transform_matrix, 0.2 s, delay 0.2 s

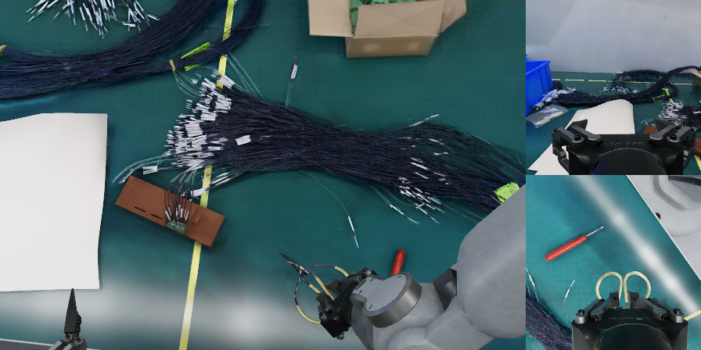R 233 -145 65, 29 18 -94, -53 85 0, 14. L 300 219 166, 95 -16 -28, -16 -99 -1, 102. Camera 139 -37 970, 29 -6 -95, -21 -98 0
right matrix: -0.795 -0.532 0.291 0.233 -0.500 0.847 0.181 -0.145 -0.343 -0.002 -0.939 0.065; gripper: 0.014
left matrix: 0.277 -0.164 0.947 0.300 -0.052 -0.986 -0.156 0.219 0.960 -0.006 -0.282 0.166; gripper: 0.102

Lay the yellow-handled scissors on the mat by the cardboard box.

right matrix: -0.795 -0.531 0.293 0.235 -0.499 0.848 0.182 -0.146 -0.345 -0.002 -0.939 0.070; gripper: 0.000
